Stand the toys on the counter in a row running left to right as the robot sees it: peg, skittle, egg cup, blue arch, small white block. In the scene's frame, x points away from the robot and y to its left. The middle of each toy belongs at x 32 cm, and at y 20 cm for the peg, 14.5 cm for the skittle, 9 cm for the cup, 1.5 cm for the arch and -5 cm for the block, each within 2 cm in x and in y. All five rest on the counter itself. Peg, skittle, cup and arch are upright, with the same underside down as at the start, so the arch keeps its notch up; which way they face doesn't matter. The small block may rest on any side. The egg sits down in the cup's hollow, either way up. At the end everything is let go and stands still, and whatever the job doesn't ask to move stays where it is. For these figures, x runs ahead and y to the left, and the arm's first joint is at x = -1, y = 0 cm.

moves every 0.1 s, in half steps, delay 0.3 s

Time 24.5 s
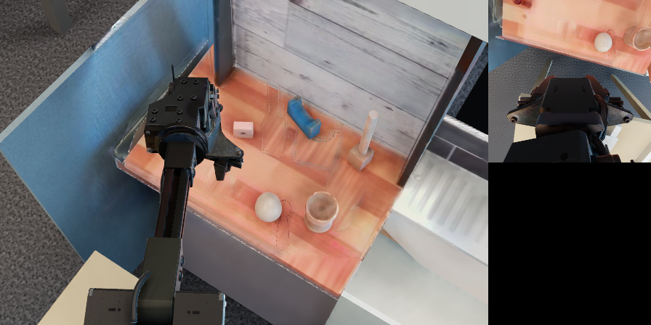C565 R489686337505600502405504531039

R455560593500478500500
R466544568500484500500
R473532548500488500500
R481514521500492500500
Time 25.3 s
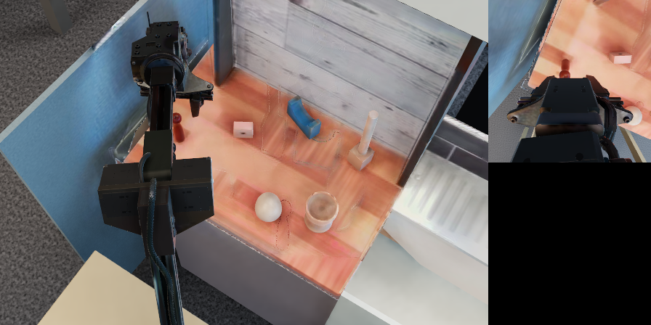C565 R479705366503600503401503512039

R490494505
R492496504
R494498502
R498500500
R500498500
hold
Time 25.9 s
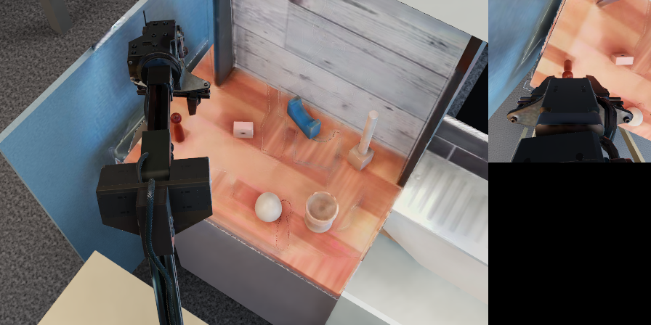C565 R478704367503600504401502510039

hold
R498520498
R496540496500498500500
R498552498
R498558496
R500546496
R500534496
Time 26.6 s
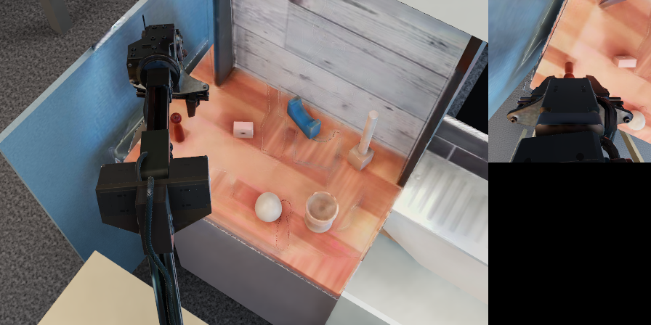C565 R478707367503600504400502509039

R500518498500498500462
R500508500500498500462
R500506498500500500476
R498506498500502500485
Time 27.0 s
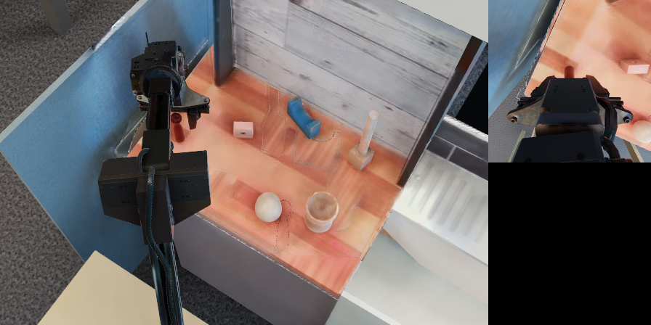C565 R477715366503600503400503509031

R500506498500502500485
R500506500500500500485
R498488502
R498472504502500502490
R500456504
R500446502
R498456504
R498476504
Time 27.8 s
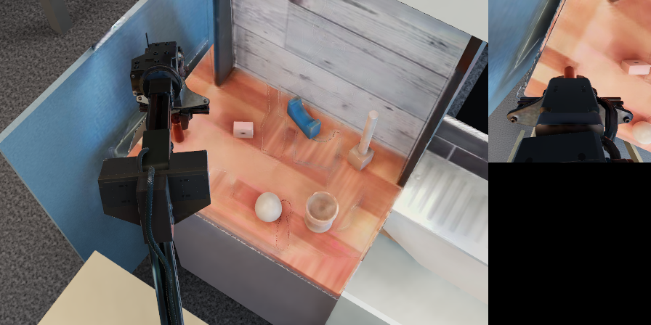C565 R477714366503600502400502508016

R500490500
R500492500
R500492502
R500492502
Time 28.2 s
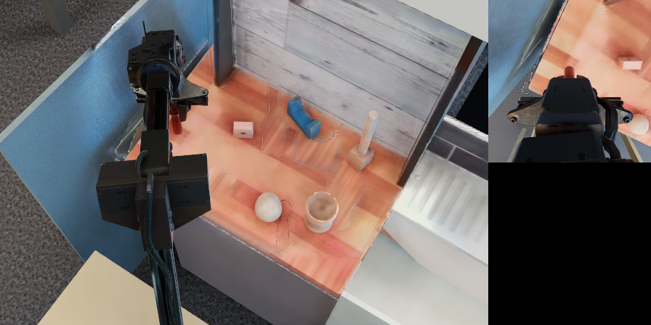C565 R477709366502600503400502508016

R500496500
hold
hold
hold
hold
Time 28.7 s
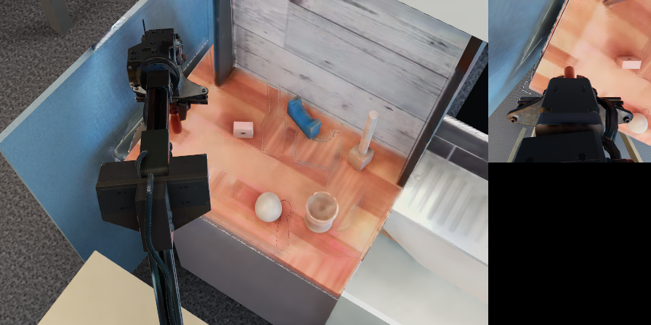C565 R477708367502600503400502508016

R527504486500502500490
R553506473
R582506457502504500490
R613506452502508498490
R608512454502508498490
R590518461502506500490
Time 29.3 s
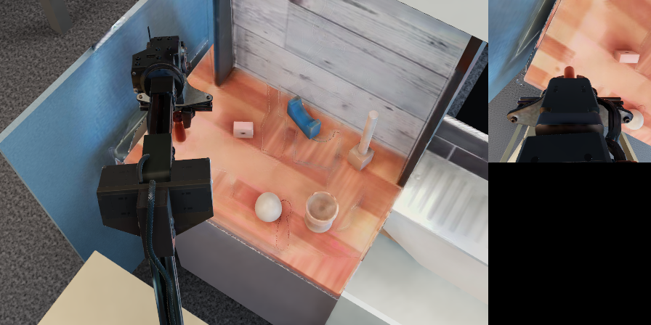C565 R481709362502600502400502505016

R553530475
R525536489500506500490
R510530495
R504524496
